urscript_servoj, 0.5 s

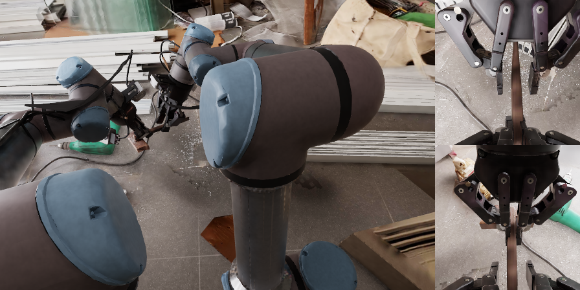R joints 72 -71 100 -109 -61 -288, 596 -180 150, 1 50 -87, 100 -3 0, 37. L joints -104 -119 -88 -59 68 -102, 599 -125 142, -2 -37 -93, -100 3 0, 10. Camera 5 0 819, 51 -33 -79, -55 -84 0
servoj([1.2505, -1.2404, 1.7437, -1.9108, -1.0644, -5.0269]) # right
rq_move(147) # right
servoj([-1.8146, -2.0693, -1.5340, -1.0323, 1.1881, -1.7805]) # left
rq_move(227) # left

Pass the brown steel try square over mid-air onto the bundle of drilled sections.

servoj([1.2565, -1.2331, 1.7544, -1.9312, -1.0633, -5.0209]) # right
rq_move(255) # left
